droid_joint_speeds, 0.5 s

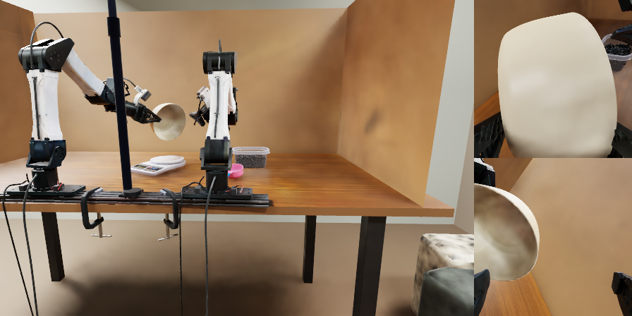R joints -1 107 51 66 -55 -31, 455 -118 254, 58 81 11, 59 -51 63, 95. L joints -10 95 57 13 41 26, 434 67 215, 57 -76 -31, -82 -55 -16, 79. Camera -767 -351 290, 98 6 -20, 6 -100 0

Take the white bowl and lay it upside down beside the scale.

[0.05, -0.55, -0.56, -0.22, 0.59, 0.26, 0.00, 0.19, -0.22, -0.18, -0.26, -0.21, 0.74, 0.60]
